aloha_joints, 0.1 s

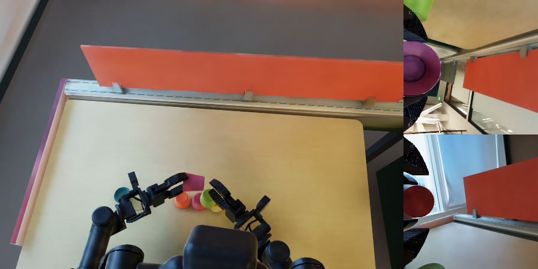R joints 22 -24 22 -117 -105 15 -1, 356 15 273, 70 70 -12, -18 0 -98, 77. L joints 15 32 2 -98 118 54 -3, 372 116 271, 54 -84 -10, 18 -1 98, 76. Camera 16 43 1495, 41 2 -91, 7 -100 1
[0.253, 0.552, 0.030, -1.707, 2.068, 0.948, -0.050, 0.72, 0.391, -0.410, 0.387, -2.039, -1.829, 0.267, -0.019, 0.74]

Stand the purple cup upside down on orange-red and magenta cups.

[0.253, 0.551, 0.030, -1.709, 2.072, 0.944, -0.045, 0.59, 0.388, -0.406, 0.390, -2.038, -1.827, 0.267, -0.021, 0.73]
